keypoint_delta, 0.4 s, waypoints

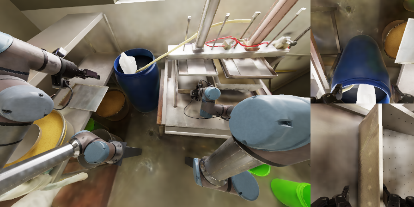R 324 698 476, 6 81 59, 9 -59 80, 60. L -397 342 375, 7 87 49, -99 0 14, 87. Camera 768, -7 88 48, 100 8 0

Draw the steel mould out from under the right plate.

R503480512493510434493553447
